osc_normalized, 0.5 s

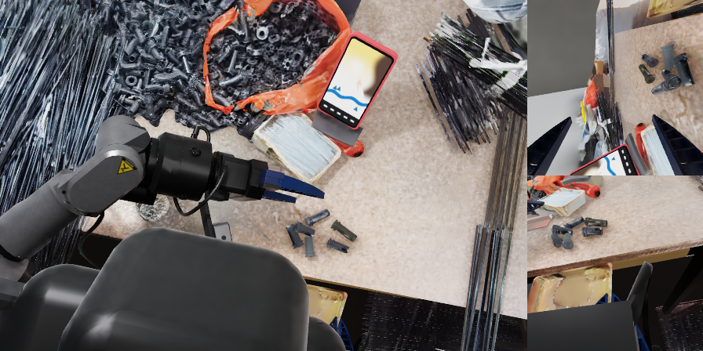R 61 -200 -9, 85 7 -53, -5 -97 -22, 4. L 250 -97 107, 2 -94 -33, -2 33 -94, 102. Camera 122 -65 1032, 15 3 -99, 20 -98 0

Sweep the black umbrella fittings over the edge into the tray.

[0.013, 0.002, -0.030, 0.000, 0.000, 0.000, 1.00, 0.000, -0.044, -0.032, 0.014, -0.015, -0.006, -1.00]
